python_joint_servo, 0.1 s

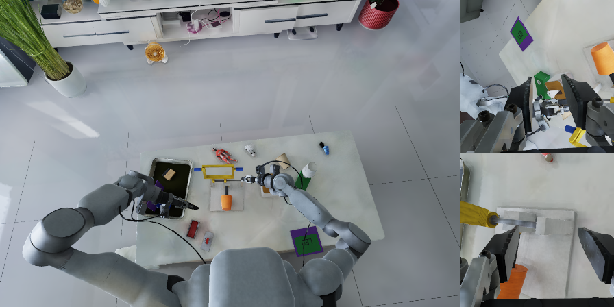R joints -33 48 -22 90 105 -36 27, 521 -84 135, 34 49 -80, 5 -86 -50, 58. L joints -74 -42 146 -103 68 -27 -53, 332 174 358, -15 -76 -63, 42 52 -74, 27. Camera 69 29 1474, 42 -2 -91, -7 -100 -1
right.servo_j([-0.571, 0.835, -0.378, 1.563, 1.827, -0.633, 0.476])
right.gripper.move(0.058)
left.servo_j([-1.287, -0.728, 2.548, -1.802, 1.188, -0.479, -0.918])
left.gripper.move(0.027)

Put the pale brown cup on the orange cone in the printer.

right.servo_j([-0.450, 0.808, -0.458, 1.518, 1.815, -0.697, 0.474])
right.gripper.move(0.063)
